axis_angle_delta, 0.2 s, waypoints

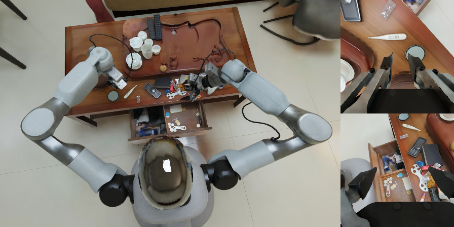R 415 -123 493, 7 71 -70, 96 -25 -16, 92. L 530 219 409, 0 0 -100, -64 77 0, 28. Camera 71 -14 1398, 25 -4 -97, -14 -99 0

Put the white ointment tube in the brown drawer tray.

right position: 0.2 0.2 -3.7; rotation: -0.93 0.26 0.26 11.5
left position: 0.0 0.0 0.0; rotation: 0.46 0.43 0.78 0.1; gripper: 2.7
